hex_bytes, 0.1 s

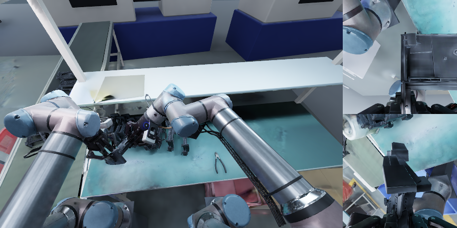R -184 546 286, -65 69 -32, 74 48 -47, 17. L -232 545 222, 60 67 -43, 43 19 88, 15. Camera 926, 0 77 64, 100 0 0

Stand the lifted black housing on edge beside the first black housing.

800800800800800800FFD800800800800800800F19
